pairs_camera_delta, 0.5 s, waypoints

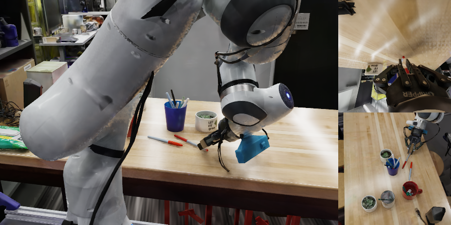R 112 104 1073, -52 43 74, -71 27 -65, 21. Camera 529, 0 -92 -38

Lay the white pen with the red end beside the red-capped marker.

position x=+5 y=-37 z=-22 rotation rx=+0.1 ry=-0.2 rz=+0.0 grip=+1
